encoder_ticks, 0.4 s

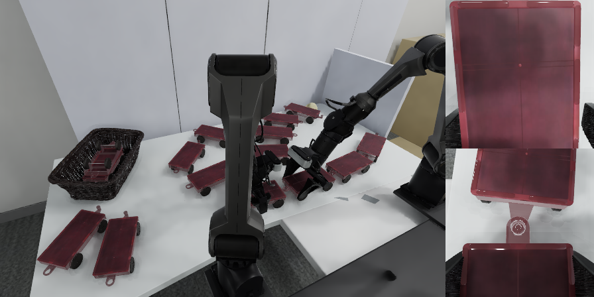R joints 49 107 -44 72 19 -108, 180 13 34, 1 52 -85, 100 -1 0, 74. L joints -28 101 -38 -26 34 93, 187 142 28, -12 -23 -97, -99 13 10, 92. Camera -229 435 569, 74 -33 -58, -41 -91 0
2605,3270,1552,2862,2263,818,74,1725,3192,1619,1748,2430,3107,92

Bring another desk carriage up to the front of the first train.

2605,3270,1552,2862,2263,818,62,1788,3122,1514,1828,2583,3040,94
